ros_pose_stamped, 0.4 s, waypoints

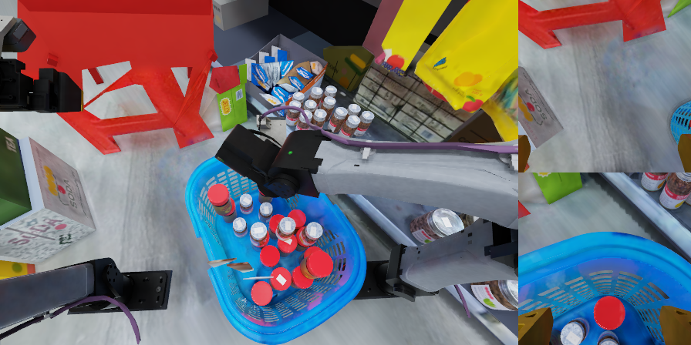R 268 -36 263, 70 -3 -71, -4 -100 0, 67. L 277 350 435, 47 0 -88, -2 -100 -1, 93. Camera -13 8 694, 49 -4 -87, -4 -100 2
right_pose: {position: {x: 0.2683, y: -0.0357, z: 0.2633}, orientation: {x: 0.925, y: -0.019, z: 0.378, w: 0.010}}
right_gripper: {position: 0.0674}
left_pose: {position: {x: 0.2770, y: 0.3505, z: 0.4349}, orientation: {x: -0.970, y: 0.009, z: -0.244, w: 0.002}}
left_gripper: {position: 0.0930}

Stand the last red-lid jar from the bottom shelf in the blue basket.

right_pose: {position: {x: 0.2657, y: -0.0410, z: 0.2766}, orientation: {x: 0.925, y: -0.022, z: 0.380, w: 0.013}}
right_gripper: {position: 0.0679}
left_pose: {position: {x: 0.2769, y: 0.3507, z: 0.4350}, orientation: {x: -0.970, y: 0.009, z: -0.244, w: 0.002}}
